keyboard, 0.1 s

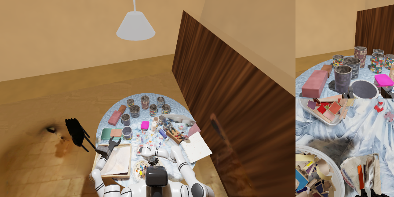R 90 1227 298, 27 96 -5, 85 -21 49, 9. L -269 1061 463, 26 28 93, 96 -2 -26, 62. Camera 1306, 1 74 67, 100 -1 0

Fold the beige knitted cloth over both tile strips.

R> x9
